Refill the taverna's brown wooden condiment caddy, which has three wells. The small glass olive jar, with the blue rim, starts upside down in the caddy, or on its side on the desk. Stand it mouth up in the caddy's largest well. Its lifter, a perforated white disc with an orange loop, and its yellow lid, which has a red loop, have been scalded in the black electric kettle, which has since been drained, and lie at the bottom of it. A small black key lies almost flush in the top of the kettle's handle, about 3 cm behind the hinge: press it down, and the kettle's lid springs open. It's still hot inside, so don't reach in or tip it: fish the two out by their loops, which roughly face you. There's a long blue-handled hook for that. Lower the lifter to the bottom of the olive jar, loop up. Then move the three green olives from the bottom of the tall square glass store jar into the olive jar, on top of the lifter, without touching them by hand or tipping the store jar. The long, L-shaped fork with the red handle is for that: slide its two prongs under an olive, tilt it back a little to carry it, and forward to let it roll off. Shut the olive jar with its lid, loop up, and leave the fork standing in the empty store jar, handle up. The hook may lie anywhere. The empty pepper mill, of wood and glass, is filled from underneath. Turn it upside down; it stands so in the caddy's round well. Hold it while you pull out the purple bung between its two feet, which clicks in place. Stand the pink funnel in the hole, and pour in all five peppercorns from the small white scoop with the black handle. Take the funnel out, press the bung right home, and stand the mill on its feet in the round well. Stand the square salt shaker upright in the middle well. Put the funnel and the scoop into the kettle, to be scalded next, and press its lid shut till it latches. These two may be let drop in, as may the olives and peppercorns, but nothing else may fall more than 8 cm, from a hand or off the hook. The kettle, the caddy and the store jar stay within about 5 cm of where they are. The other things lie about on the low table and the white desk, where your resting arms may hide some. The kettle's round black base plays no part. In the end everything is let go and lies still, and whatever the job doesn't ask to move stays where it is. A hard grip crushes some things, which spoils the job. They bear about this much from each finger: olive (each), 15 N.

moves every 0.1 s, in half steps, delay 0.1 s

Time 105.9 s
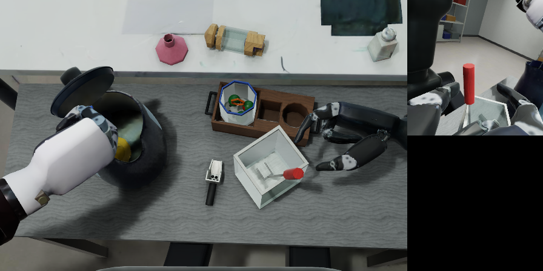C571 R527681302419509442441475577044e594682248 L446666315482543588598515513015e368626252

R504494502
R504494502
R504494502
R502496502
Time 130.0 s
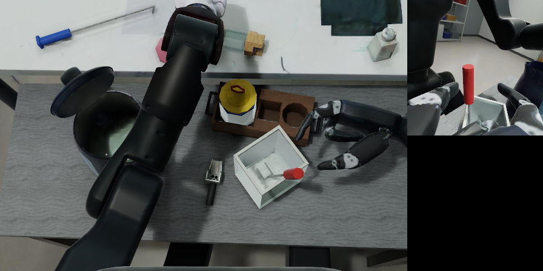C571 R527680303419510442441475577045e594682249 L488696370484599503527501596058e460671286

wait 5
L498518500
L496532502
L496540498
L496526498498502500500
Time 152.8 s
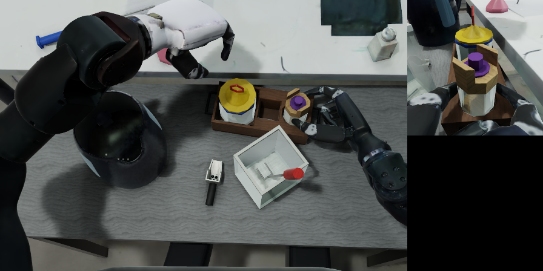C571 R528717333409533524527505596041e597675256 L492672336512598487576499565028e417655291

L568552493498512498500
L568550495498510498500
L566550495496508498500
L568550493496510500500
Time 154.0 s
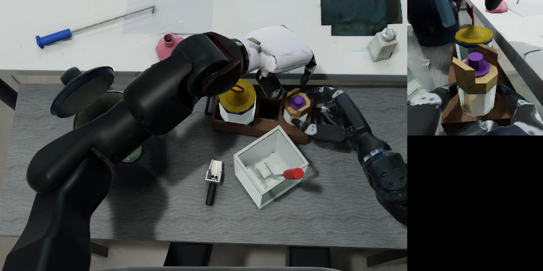C571 R528717333409533524527505596041e597675256 L523696336511598482585499552028e442663292

L510518500e514516491
L512518495
L508522494
L508520496
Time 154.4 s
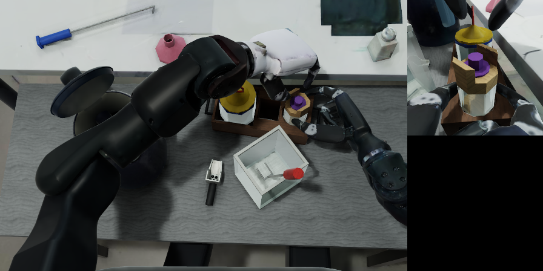C571 R528717333409533524527505596041e597675256 L524699336510598483586500551028e445665291

L508518496
L508518496
L508514496
L506510496
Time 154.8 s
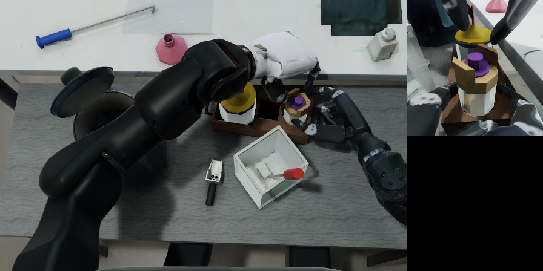C571 R528717333409533524527505596041e597675256 L525701336511598483586500551028e445666291

L506506496
L504504496
L504502496
L504502496
L504502496
L504502498
hold
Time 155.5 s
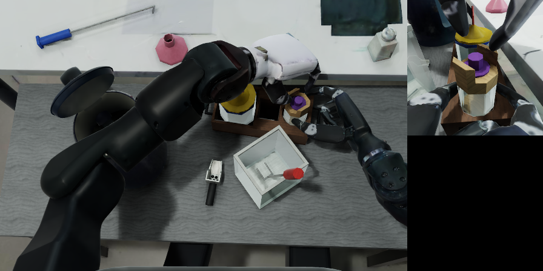C571 R528717333409533524527505596041e597675256 L525702336511598482586500551028e446667290

hold
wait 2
L502510500
L502520498
L502524496
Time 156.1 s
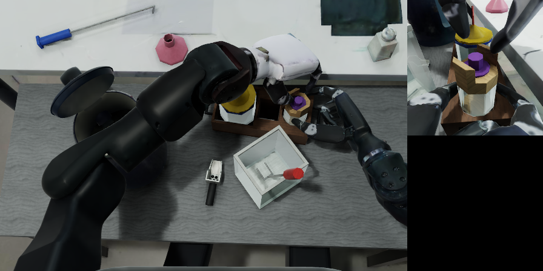C571 R528717333409533524527505596041e597675256 L526703336511598483586499551028e446667290

L502516496
L500512500
L500512500
L500516500
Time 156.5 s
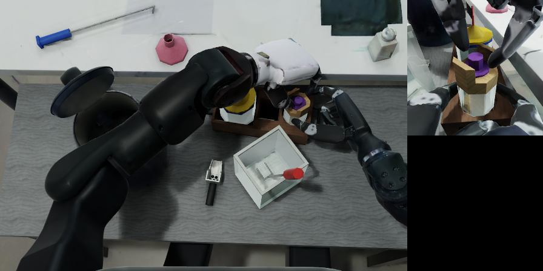C571 R528717333409533524527505596041e597675256 L526706336511598482586499551028e447668289

L500518498
L500514498
L500506498
hold
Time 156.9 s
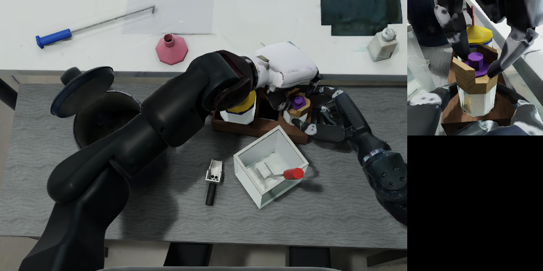C571 R528717333409533524527505596041e597675256 L526709335511598482586499551028e447669289

hold
hold
L502502500500502500472
L502502500500502500472
L500502500500500500493
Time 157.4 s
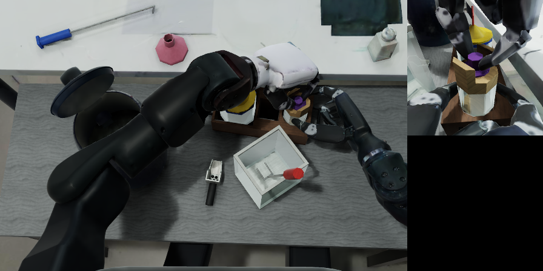C571 R528717333409533524527505596041e597675256 L526709335511598482586499550012e447669289

L500502500500498500493
L500502500500500500493
hold
L500498498
L500494500
L500490500
L500488500
L500480500
L500472500
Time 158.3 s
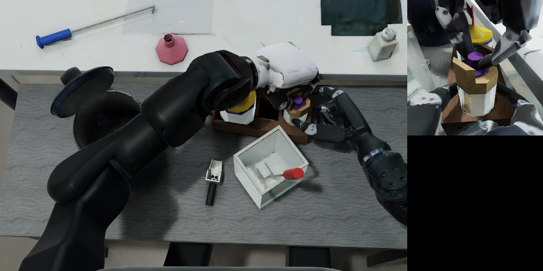C571 R528717333409533524527505596041e597675256 L526709335511598482586500551012e447669289

L500460500
L502448498
L502446498
L500450502
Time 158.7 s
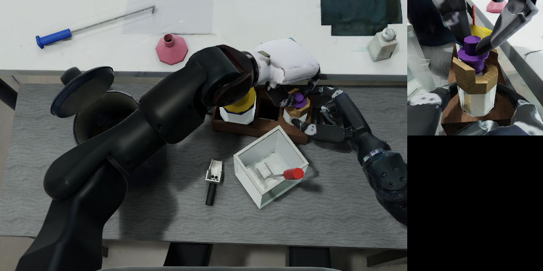C571 R527717333409533523526505596041e597675256 L526704335510598482586500550012e446667290

L500464504
L500478504
L496490504
L494494504
